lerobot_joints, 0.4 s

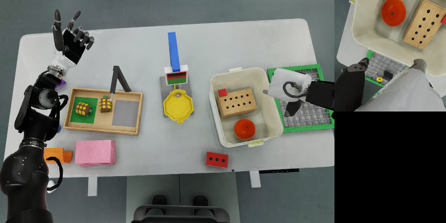R joints 104 -55 -34 85 -121 2 26, 426 -312 115, 3 -20 -98, 82 56 -8, 77, tips 50 75 228, 58 172 219, 11 109 168, -6 123 161, -22 138 155. L joints -51 20 -50 -27 -4 -26 2, 639 285 235, 62 -51 60, 63 -14 -77, 94, tips -70 60 227, -75 178 213, -16 105 170, 1 120 164, 17 134 159. Camera 160 -10 869, 29 5 -96, 1 -100 -5
{"right_j1.pos": 103.9, "right_j2.pos": -55.2, "right_j3.pos": -34.4, "right_j4.pos": 85.5, "right_j5.pos": -120.7, "right_j6.pos": 2.2, "right_j7.pos": 25.6, "right_grip.pos": 81, "right_thumb_x.pos": 49.9, "right_thumb_y.pos": 75.1, "right_thumb_z.pos": 228.2, "right_index_x.pos": 58.5, "right_index_y.pos": 172.5, "right_index_z.pos": 219.0, "right_middle_x.pos": 10.8, "right_middle_y.pos": 109.2, "right_middle_z.pos": 167.9, "right_ring_x.pos": -5.8, "right_ring_y.pos": 123.4, "right_ring_z.pos": 161.1, "right_little_x.pos": -22.4, "right_little_y.pos": 137.7, "right_little_z.pos": 155.3, "left_j1.pos": -51.2, "left_j2.pos": 19.6, "left_j3.pos": -49.8, "left_j4.pos": -26.6, "left_j5.pos": -3.6, "left_j6.pos": -26.1, "left_j7.pos": 2.4, "left_grip.pos": 100, "left_thumb_x.pos": -70.2, "left_thumb_y.pos": 60.4, "left_thumb_z.pos": 227.5, "left_index_x.pos": -75.4, "left_index_y.pos": 178.4, "left_index_z.pos": 213.1, "left_middle_x.pos": -15.7, "left_middle_y.pos": 105.2, "left_middle_z.pos": 169.9, "left_ring_x.pos": 0.8, "left_ring_y.pos": 120.2, "left_ring_z.pos": 164.3, "left_little_x.pos": 17.5, "left_little_y.pos": 134.2, "left_little_z.pos": 158.6}

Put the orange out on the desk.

{"right_j1.pos": 104.4, "right_j2.pos": -52.5, "right_j3.pos": -34.1, "right_j4.pos": 87.4, "right_j5.pos": -121.6, "right_j6.pos": 2.4, "right_j7.pos": 26.2, "right_grip.pos": 84, "right_thumb_x.pos": 49.8, "right_thumb_y.pos": 75.2, "right_thumb_z.pos": 228.2, "right_index_x.pos": 57.6, "right_index_y.pos": 171.7, "right_index_z.pos": 219.6, "right_middle_x.pos": 10.8, "right_middle_y.pos": 109.2, "right_middle_z.pos": 167.9, "right_ring_x.pos": -5.8, "right_ring_y.pos": 123.4, "right_ring_z.pos": 161.1, "right_little_x.pos": -22.4, "right_little_y.pos": 137.7, "right_little_z.pos": 155.3, "left_j1.pos": -51.2, "left_j2.pos": 19.6, "left_j3.pos": -49.8, "left_j4.pos": -26.6, "left_j5.pos": -3.6, "left_j6.pos": -26.1, "left_j7.pos": 2.4, "left_grip.pos": 100, "left_thumb_x.pos": -70.2, "left_thumb_y.pos": 60.4, "left_thumb_z.pos": 227.5, "left_index_x.pos": -75.4, "left_index_y.pos": 178.4, "left_index_z.pos": 213.1, "left_middle_x.pos": -15.7, "left_middle_y.pos": 105.2, "left_middle_z.pos": 169.9, "left_ring_x.pos": 0.8, "left_ring_y.pos": 120.2, "left_ring_z.pos": 164.3, "left_little_x.pos": 17.5, "left_little_y.pos": 134.2, "left_little_z.pos": 158.6}
